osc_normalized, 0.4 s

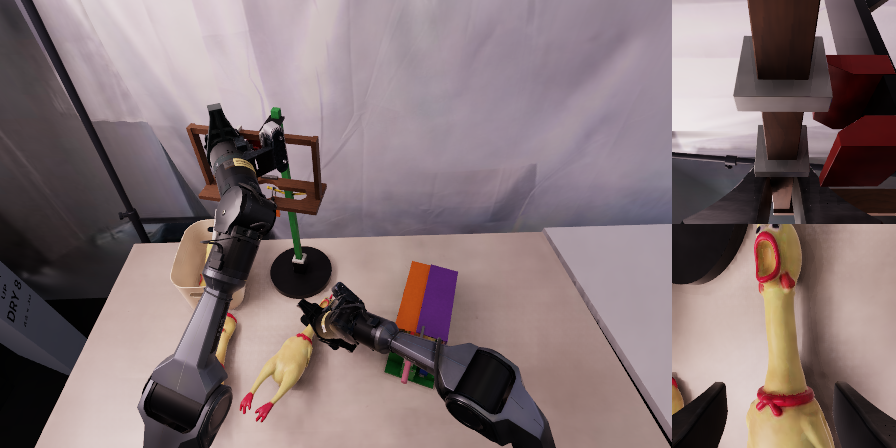R 364 95 99, 41 32 -86, -48 -72 -50, 59. L 491 241 568, 94 35 0, 0 0 -100, 12. Camera -63 51 894, 70 -1 -71, -3 -100 -2

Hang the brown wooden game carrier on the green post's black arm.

[0.007, -0.011, 0.003, 0.000, 0.000, -0.007, -0.21, 0.002, -0.001, -0.003, 0.000, 0.000, 0.000, 1.00]
